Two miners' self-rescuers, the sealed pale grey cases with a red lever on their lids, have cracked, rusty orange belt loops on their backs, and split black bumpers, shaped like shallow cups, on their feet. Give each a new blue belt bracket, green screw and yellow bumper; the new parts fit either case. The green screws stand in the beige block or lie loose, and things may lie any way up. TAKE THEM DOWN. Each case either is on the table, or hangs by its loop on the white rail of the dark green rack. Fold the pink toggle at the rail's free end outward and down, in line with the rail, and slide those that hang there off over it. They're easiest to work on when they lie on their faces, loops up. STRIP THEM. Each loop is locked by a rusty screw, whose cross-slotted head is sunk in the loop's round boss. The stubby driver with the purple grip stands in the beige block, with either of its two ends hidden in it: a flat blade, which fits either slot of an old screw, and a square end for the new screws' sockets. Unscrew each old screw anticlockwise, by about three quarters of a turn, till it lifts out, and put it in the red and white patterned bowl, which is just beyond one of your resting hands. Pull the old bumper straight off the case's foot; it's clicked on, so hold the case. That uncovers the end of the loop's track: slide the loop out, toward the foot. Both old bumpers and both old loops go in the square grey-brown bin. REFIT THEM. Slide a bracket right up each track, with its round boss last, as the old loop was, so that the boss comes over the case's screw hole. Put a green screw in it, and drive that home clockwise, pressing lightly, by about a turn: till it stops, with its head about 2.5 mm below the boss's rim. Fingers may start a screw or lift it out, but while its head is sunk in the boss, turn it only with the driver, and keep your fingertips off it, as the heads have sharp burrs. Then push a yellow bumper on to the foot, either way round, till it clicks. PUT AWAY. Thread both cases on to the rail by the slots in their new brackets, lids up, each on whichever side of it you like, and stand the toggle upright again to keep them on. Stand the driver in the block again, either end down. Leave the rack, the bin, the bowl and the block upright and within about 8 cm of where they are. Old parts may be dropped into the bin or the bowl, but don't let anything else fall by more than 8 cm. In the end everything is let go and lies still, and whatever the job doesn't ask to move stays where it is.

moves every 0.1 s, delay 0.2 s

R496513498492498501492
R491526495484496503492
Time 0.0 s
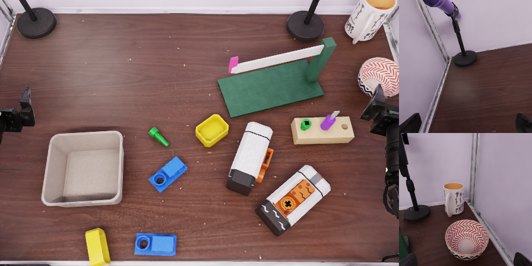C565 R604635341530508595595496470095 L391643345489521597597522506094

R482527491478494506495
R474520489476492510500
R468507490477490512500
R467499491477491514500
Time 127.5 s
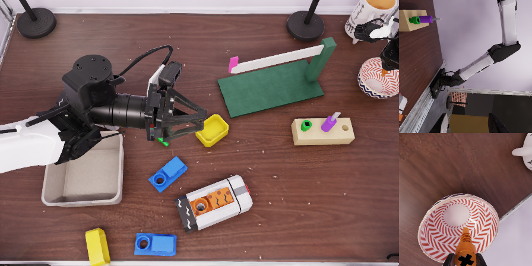C565 R611653370512597521558475577021 L501620313600508495508400497040

R505519497496502500490
R503514498497501499490
R502505499
hold
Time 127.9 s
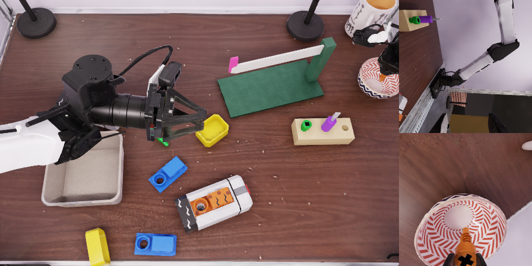C565 R613658369513598517559479578021 L501620313600508495508400497040

R499497501
R499497500
R499498500
R498498500
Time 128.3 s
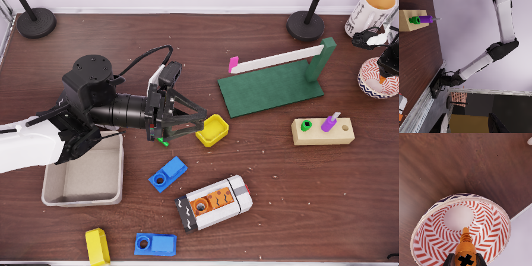C565 R613658369514598517559478577021 L501620313600508495508400497040

R498498500
R498498500
R499498500
R500498500
R500498500
R500498500501500500540
R499498500501500501540
R500498499500500501540
R499497500500500501537
R499496498500500501533
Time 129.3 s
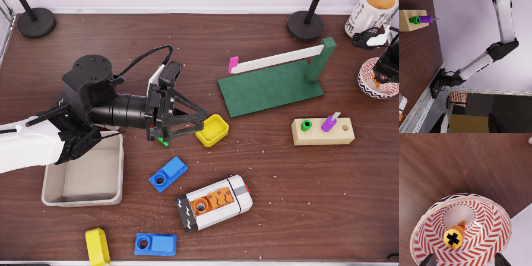C565 R613659369514598517559478577062 L501620313600508495508400497040

R498496496499500501518
R498487492497500501500
R497479489496500501500
R495464490497503502500
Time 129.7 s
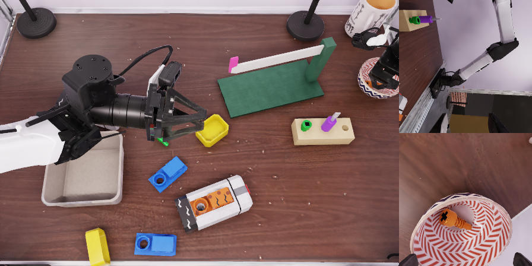C565 R613659368514598516560479578094 L501620313600508495508400497040

R492453495500505503500
R483449491503514508500
R474452485504522513500
R455459468503533520500
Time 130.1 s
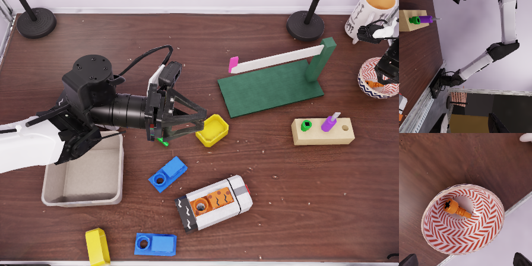C565 R613648368513598517563479574094 L501620313600508495508400497040

R440458460503541526500
R429460449500548530500
R424465442496553532500
R423476441490555532500
